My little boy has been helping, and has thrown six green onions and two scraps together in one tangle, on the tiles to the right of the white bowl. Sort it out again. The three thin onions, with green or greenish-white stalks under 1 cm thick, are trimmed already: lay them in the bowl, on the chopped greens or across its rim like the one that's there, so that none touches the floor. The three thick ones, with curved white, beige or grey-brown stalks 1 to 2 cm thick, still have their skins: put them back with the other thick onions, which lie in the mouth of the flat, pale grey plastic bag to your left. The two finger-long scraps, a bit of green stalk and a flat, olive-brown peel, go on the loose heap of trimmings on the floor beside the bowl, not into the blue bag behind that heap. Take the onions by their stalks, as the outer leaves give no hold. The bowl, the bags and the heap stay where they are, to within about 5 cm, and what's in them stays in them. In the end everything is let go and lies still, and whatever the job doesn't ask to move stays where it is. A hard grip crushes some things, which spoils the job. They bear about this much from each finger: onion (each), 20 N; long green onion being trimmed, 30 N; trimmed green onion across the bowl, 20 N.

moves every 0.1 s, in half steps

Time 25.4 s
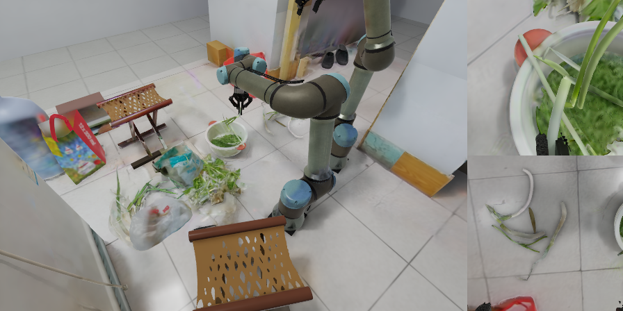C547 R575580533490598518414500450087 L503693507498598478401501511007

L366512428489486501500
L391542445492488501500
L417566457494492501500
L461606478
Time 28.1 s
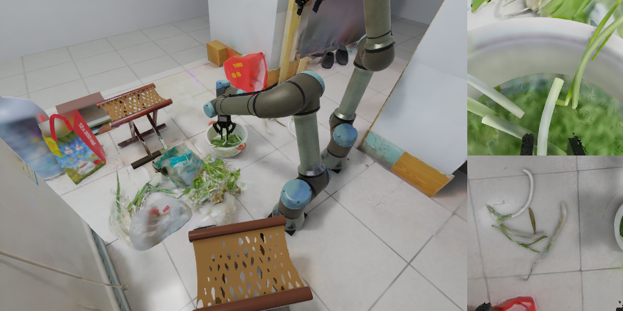C547 R575580533490598518414500450087 L483730497499596472400500504026

L500458513
L501444516
L502444514
L505424519504498501500
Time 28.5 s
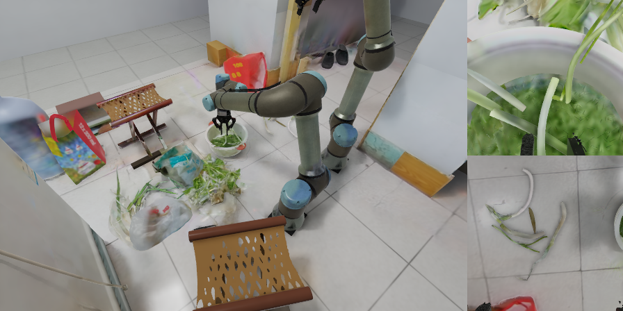C547 R575580533490598518414500450087 L483721499499596472400500504026

L509402524507496500500
L534390544513494500506
L558392562514494501506
L591422585514494501506
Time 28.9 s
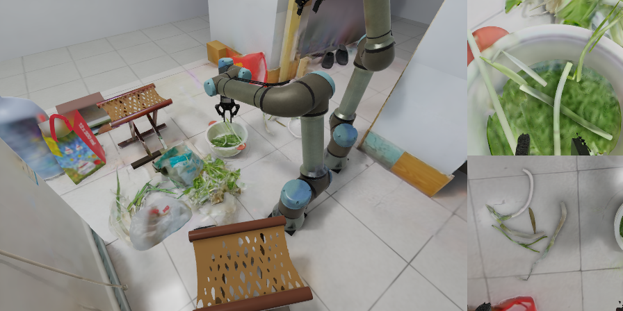C547 R575580533490598518414500450087 L490703508500598479400500500032

L608450595512496501500
L622486601512496501500
L623502599510496500500
L621520598513496500500
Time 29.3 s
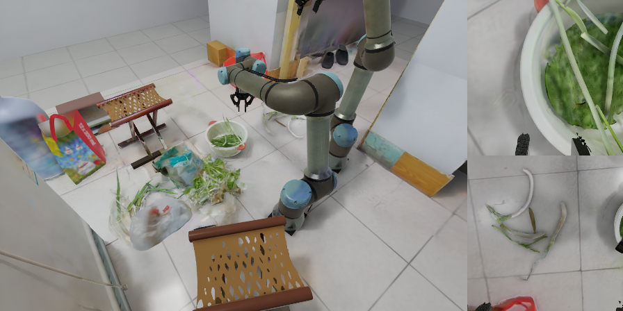C547 R575580533490598518414500450087 L512700525500599486400499497032

L619530598511496499500
L614552595513496500500
L610568589510494500500
L602586583512496501500
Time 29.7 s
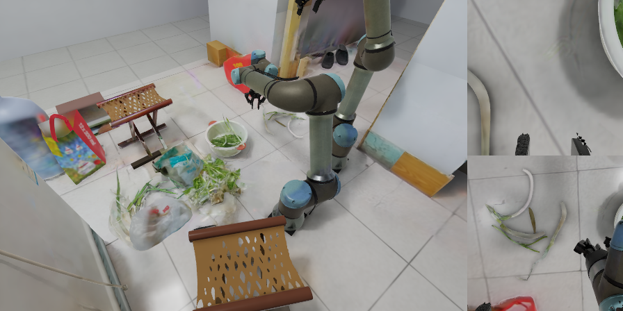C547 R575580533490598518414500450087 L532709543500600494400500494032

L599598578510496500500
L585600567510496500500
L577598557508496499500
L552576537
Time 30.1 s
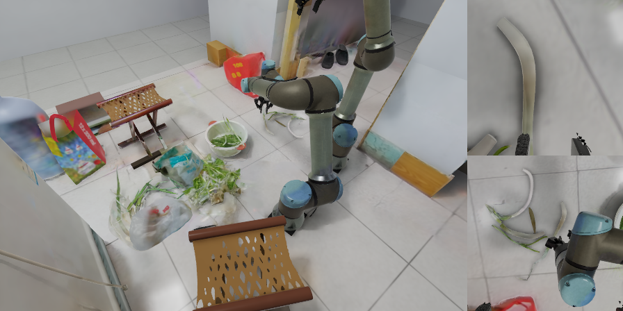C547 R575580533490598518414500450087 L547727555500600500400500491032

L536560522
L515528507
L509514502
hold
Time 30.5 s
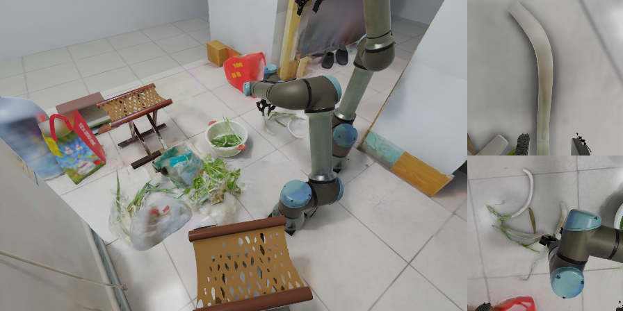C547 R575580533490598518414500450087 L550733556500600500400500491032

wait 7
L502518501
L502536501
L500562500
L501572498
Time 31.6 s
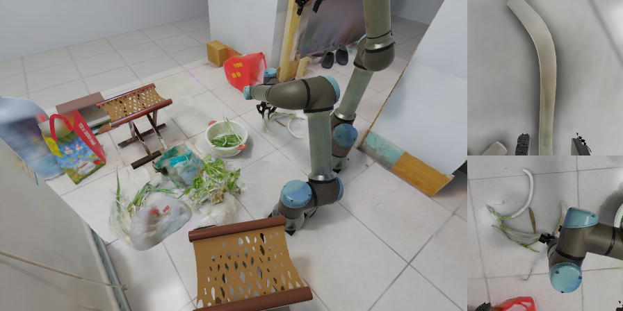C547 R575580533490598518414500450087 L550740556500600500400500491032

L501566498
L500552500
L500536500
L498530499
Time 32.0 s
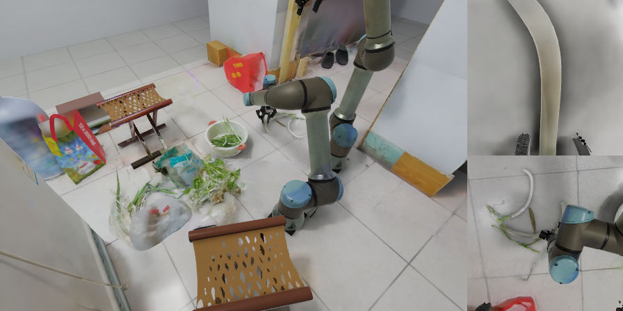C547 R575580533490598518414500450087 L550749556500600500400500491032

L498516499
L498508499
L500502500498500499477
L500502500498500499477
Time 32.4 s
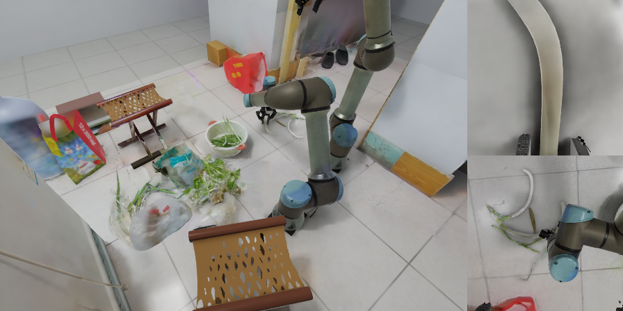C547 R575580533490598518414500450087 L551750556501600500400501491023

L499500502500500500478
L497498500502500501494
hold
hold
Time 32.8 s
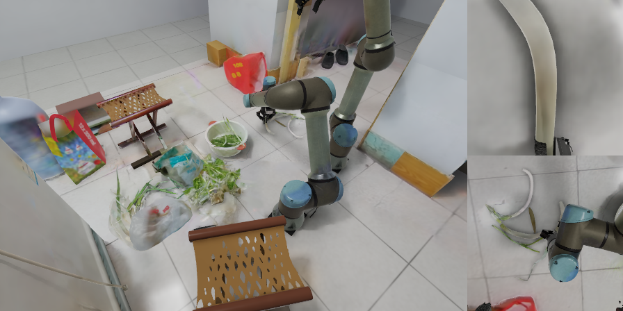C547 R575580533490598518414500450087 L550750556500600500400500491009

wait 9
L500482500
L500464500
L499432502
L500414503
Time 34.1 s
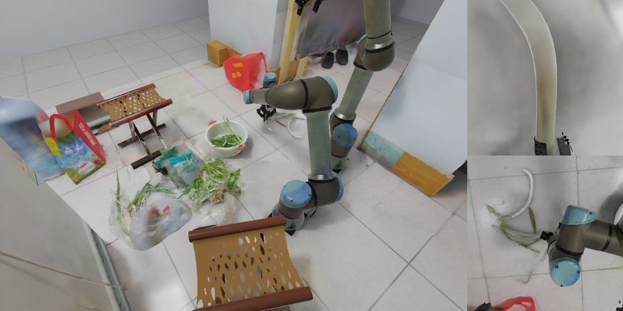C547 R575580533490598518414500450087 L550742556500600500400500491009

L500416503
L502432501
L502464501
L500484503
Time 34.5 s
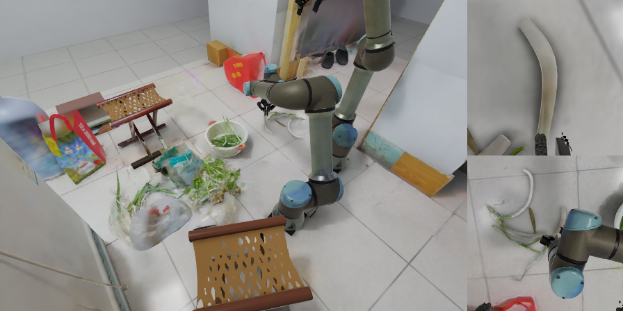C547 R575580533490598518414500450087 L550732556500600500400500491009

hold
hold
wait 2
L502520504497504500523
L501540508497510500523
